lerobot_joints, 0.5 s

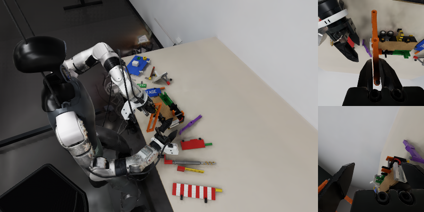R joints -6 -16 -11 9 90 33 19, 360 -147 108, 90 42 14, 21 -14 -97, 81. L joints -120 12 -92 12 -3 6 -75, 287 -94 185, 48 -3 -88, -8 99 -8, 10. Camera 117 -545 792, 26 58 -77, 92 -40 0
{"right_j1.pos": -5.7, "right_j2.pos": -16.4, "right_j3.pos": -10.8, "right_j4.pos": 9.2, "right_j5.pos": 90.2, "right_j6.pos": 33.0, "right_j7.pos": 19.1, "right_grip.pos": 98, "left_j1.pos": -119.6, "left_j2.pos": 11.6, "left_j3.pos": -91.8, "left_j4.pos": 12.5, "left_j5.pos": -2.6, "left_j6.pos": 5.7, "left_j7.pos": -75.0, "left_grip.pos": 12}

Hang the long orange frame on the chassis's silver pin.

{"right_j1.pos": -5.7, "right_j2.pos": -16.4, "right_j3.pos": -10.8, "right_j4.pos": 9.2, "right_j5.pos": 90.2, "right_j6.pos": 33.0, "right_j7.pos": 19.1, "right_grip.pos": 100, "left_j1.pos": -121.2, "left_j2.pos": 6.8, "left_j3.pos": -100.7, "left_j4.pos": 19.9, "left_j5.pos": 8.7, "left_j6.pos": 5.9, "left_j7.pos": -72.0, "left_grip.pos": 0}
